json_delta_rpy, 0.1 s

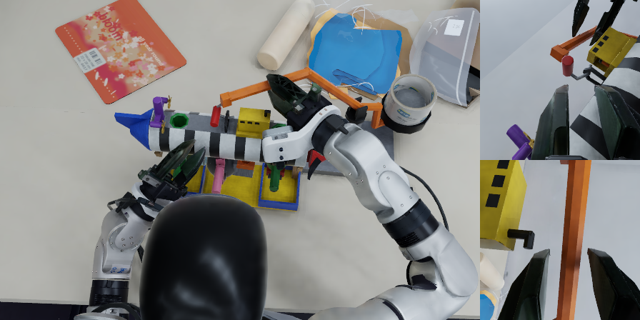R 373 -64 290, 74 66 -9, 6 7 100, 28. L 296 48 231, 58 -65 49, -6 -64 -77, 19. Camera -101 -28 893, 50 1 -87, 3 -100 0

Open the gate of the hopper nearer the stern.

{"right": {"position": {"x": 0.3, "y": -0.1, "z": 0.4}, "grip": 0.37}}
